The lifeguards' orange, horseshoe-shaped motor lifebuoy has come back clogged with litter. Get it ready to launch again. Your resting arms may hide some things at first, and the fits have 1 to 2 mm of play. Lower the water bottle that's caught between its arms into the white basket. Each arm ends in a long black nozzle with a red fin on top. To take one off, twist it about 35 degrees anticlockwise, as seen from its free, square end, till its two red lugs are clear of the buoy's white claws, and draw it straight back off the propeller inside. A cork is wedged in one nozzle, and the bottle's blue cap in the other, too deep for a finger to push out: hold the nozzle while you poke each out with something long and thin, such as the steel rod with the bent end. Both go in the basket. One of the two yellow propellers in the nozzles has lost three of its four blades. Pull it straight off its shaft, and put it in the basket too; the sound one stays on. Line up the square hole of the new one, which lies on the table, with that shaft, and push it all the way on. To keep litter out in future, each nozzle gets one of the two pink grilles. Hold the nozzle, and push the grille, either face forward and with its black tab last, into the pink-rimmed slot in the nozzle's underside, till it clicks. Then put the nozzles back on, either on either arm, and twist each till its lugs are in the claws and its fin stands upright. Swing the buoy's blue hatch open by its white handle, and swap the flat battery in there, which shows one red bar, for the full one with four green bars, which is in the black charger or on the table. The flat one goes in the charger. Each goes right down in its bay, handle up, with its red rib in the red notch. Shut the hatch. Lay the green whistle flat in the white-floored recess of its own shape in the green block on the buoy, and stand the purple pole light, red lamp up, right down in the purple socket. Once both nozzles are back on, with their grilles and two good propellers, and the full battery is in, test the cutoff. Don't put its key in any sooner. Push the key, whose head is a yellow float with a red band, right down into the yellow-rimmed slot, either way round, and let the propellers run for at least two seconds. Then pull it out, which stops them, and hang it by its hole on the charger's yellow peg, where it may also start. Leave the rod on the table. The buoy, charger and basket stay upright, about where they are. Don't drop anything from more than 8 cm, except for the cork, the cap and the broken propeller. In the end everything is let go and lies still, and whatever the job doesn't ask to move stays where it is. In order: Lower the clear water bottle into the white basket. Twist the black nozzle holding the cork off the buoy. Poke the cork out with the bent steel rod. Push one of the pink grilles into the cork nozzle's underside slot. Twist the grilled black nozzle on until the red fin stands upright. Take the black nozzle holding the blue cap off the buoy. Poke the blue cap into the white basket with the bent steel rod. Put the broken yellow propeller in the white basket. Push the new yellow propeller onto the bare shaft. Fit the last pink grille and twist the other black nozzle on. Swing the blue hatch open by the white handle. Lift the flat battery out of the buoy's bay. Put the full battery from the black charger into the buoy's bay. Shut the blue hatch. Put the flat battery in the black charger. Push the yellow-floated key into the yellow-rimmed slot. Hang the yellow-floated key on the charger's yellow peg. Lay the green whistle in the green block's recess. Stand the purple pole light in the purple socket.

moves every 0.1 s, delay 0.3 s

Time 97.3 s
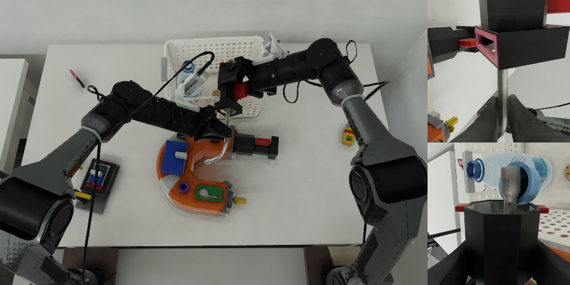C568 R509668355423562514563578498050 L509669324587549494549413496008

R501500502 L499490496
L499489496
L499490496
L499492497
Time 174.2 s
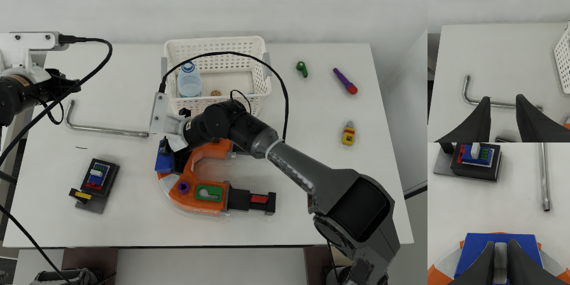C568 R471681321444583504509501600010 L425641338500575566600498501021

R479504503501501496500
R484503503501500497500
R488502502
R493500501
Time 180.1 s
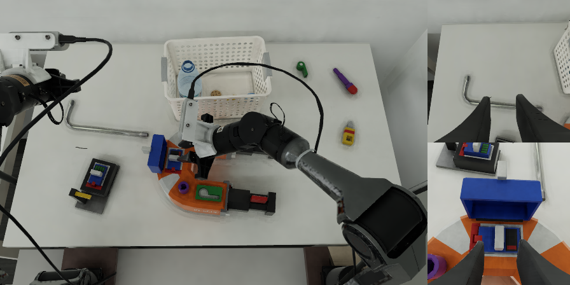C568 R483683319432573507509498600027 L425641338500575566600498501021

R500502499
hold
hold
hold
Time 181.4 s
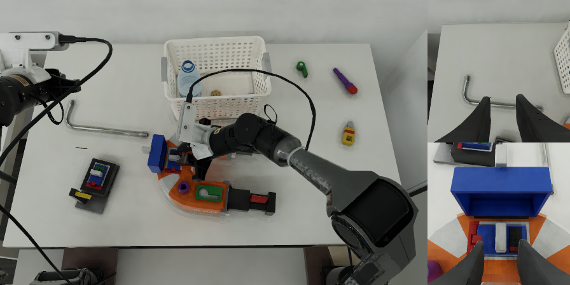C568 R481691319433574504510504599027 L425641338500575566600498501021

R492498501502498501500
R494498500
R495498500
R496498499
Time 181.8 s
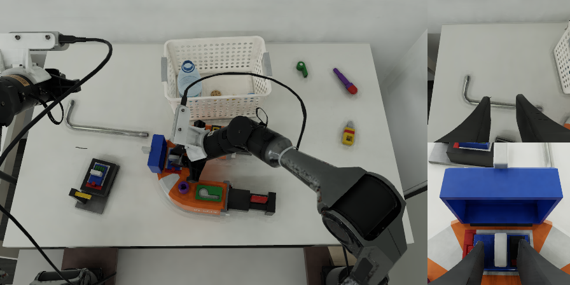C568 R478693320433574504510503599027 L425641338500575566600498501021

R496498499
R497498499
R498498499
hold
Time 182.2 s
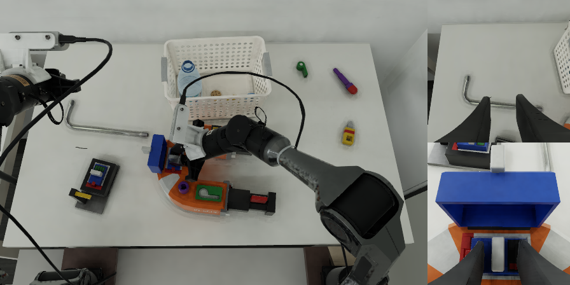C568 R477693320432574504510503599027 L425641338500575566600498501021

hold
hold
R500499501501500500473
R500499500501500501473
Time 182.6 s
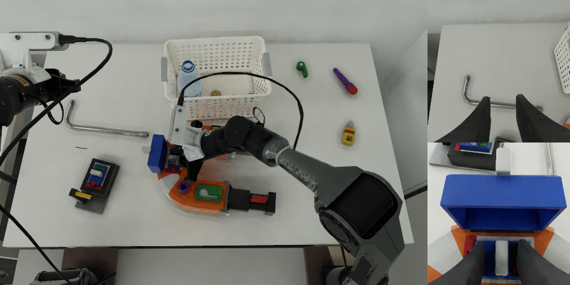C568 R477693320433574504509503600027 L425641338500575566600498501021

R500499500501500500487
R500499500500501500491
R500500500499501501491
R501500500500501501491
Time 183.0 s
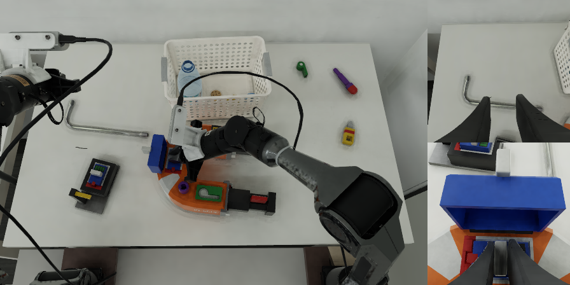C568 R477693320433574504508501600010 L425641338500575566600498501021

hold
hold
hold
hold
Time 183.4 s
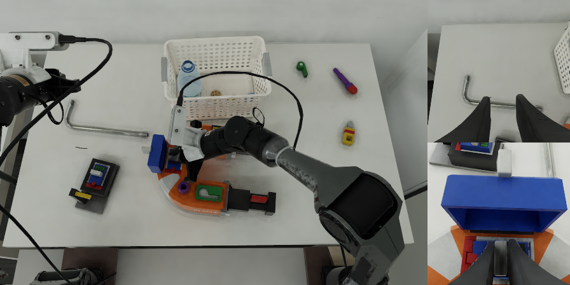C568 R477693320432573505508501600010 L425641338500575566600498501021

R500492499
R500485499
R501475499
R500466500
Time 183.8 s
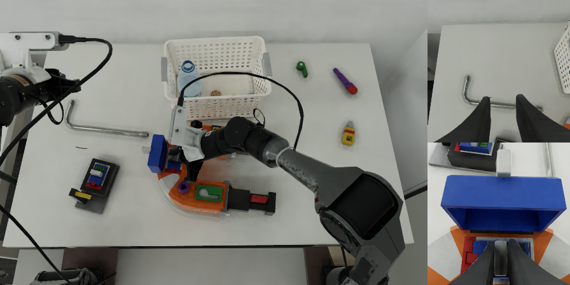C568 R477693320432573505509501600010 L425641338500575566600498501021

R499469500
R500475500
R500481495499501499491
R500482491498503498491
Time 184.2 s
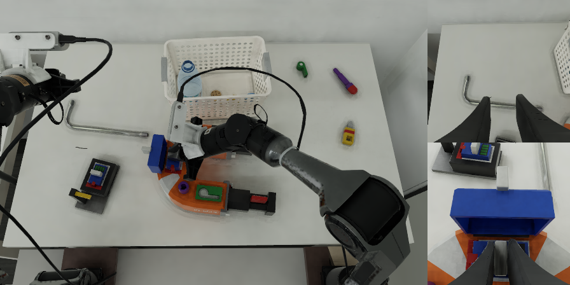C568 R477686320432573505509501600010 L425641338500575566600498501021

R499478486497506498491
R498475481497506497491
R497475479497507497491
R497476480497508496491
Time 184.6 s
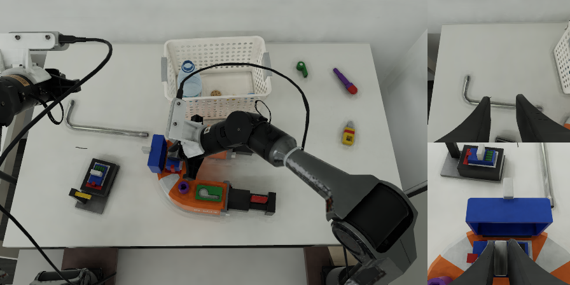C568 R477682316434575504512504599010 L425641338500575566600498501021

R496479482497510496491
R496481484498511496491
R495484486499511497491
R493486488499511497491
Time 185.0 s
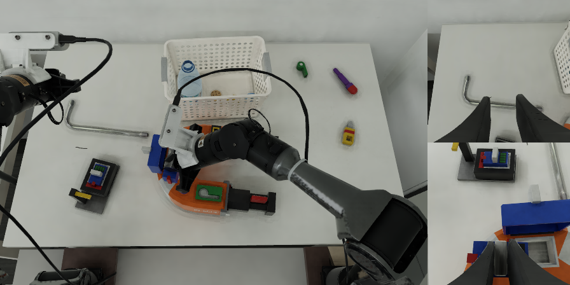C568 R477675307439579504519509598010 L425641338500575566600498501021

R492487490500512497491
R491488491501513497491
R491490493502513498491
R490492494502513498491
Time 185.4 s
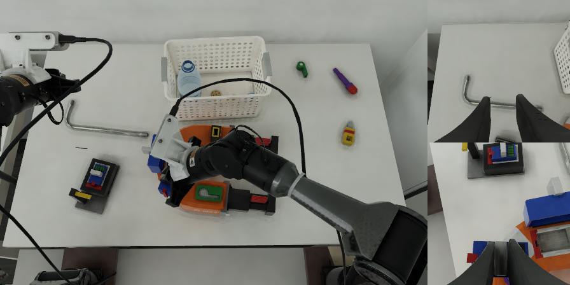C568 R476673300445584506531513594010 L425641338500575566600498501021

R488494496503514499491
R487496497504515499491
R485500499505516498491
R484504500505517498491
